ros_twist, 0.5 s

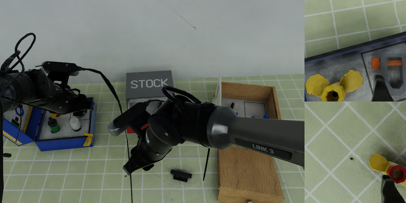R 326 72 58, 24 24 -94, 69 -72 -1, 29. L 474 259 70, 50 -9 -86, -19 -98 0, 41. Camera 24 42 581, 67 2 -74, -1 -100 -4

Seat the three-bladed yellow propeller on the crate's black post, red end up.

right_twist: {linear: {x: 0.031, y: -0.269, z: 0.080}, angular: {x: 0.02, y: 0.00, z: -0.45}}
right_gripper: {position: 0.028}
left_twist: {linear: {x: 0.028, y: 0.007, z: 0.034}, angular: {x: 0.76, y: 0.02, z: -1.01}}
left_gripper: {position: 0.040}
